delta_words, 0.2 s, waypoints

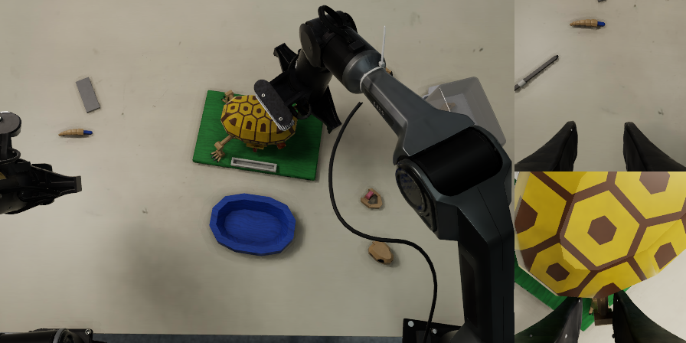R 60 805 398, -12 99 3, -54 -9 84, 24. L -313 672 221, -1 92 40, 100 0 4, 33. Camera 865, -1 94 33, 100 1 0

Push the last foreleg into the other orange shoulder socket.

R right 6 up 24 away 2 tipaway 1 tipright 1 open 1 L right 0 tipaway 0 open 1
